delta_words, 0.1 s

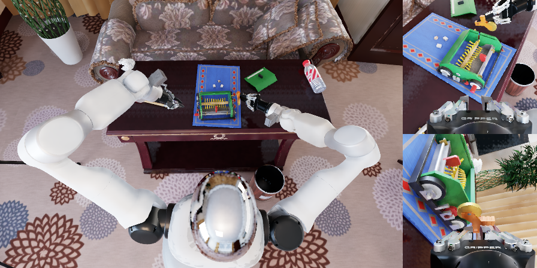R 199 977 733, -74 22 64, -3 -95 30, 14. L -86 882 607, 50 82 28, 48 0 -88, 23. Camera 1054, 0 89 46, 100 -1 0

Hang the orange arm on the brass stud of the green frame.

R left 5 down 7 away 1 tipaway 0 close 14 L right 0 tipaway 0 open 1
